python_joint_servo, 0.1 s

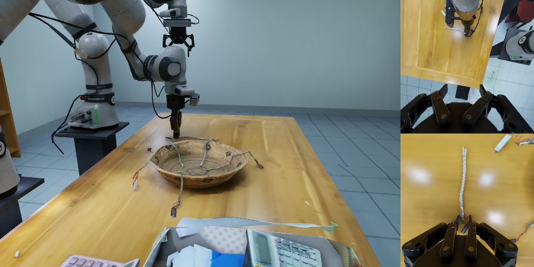R joints 44 44 15 -99 -16 139 63, 357 250 18, 0 -3 -100, 6 -100 3, 28. L joints 22 -32 13 -146 8 115 107, 309 526 320, 0 0 -100, -98 -19 0, 87. Camera 646 -858 391, -16 94 -31, 99 17 0
right.servo_j([0.776, 0.766, 0.253, -1.721, -0.286, 2.431, 1.105])
right.gripper.move(0.028)
left.servo_j([0.383, -0.550, 0.222, -2.553, 0.131, 2.014, 1.876])
left.gripper.move(0.087)

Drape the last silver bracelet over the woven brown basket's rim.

right.servo_j([0.780, 0.807, 0.253, -1.690, -0.283, 2.454, 1.107])
